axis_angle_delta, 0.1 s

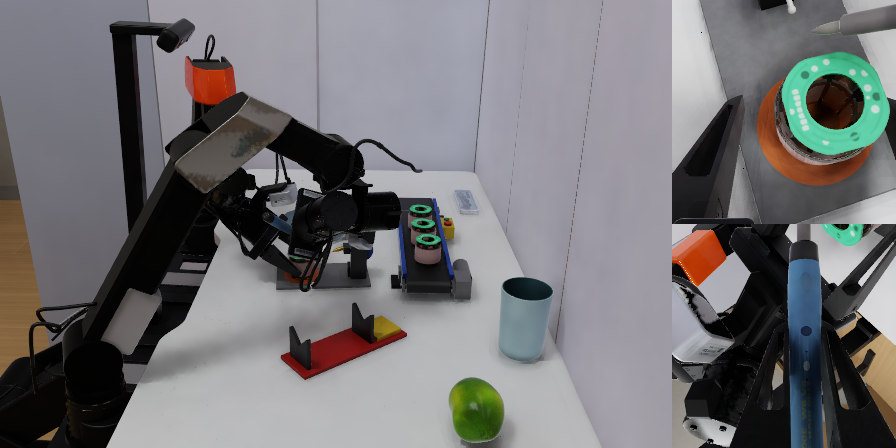R 249 -68 113, -39 77 -51, -13 -59 -79, 15. L 255 -12 32, 79 -18 -58, -22 -98 1, 69. Camera 354 -1099 573, -3 92 -40, 100 4 0

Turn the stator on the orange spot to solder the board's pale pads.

right position: 0.0 0.0 0.0; rotation: -0.88 0.36 -0.32 0.1; gripper: 0.0
left position: -0.1 -0.3 -0.2; rotation: 0.21 -0.09 0.97 2.2; gripper: 5.7
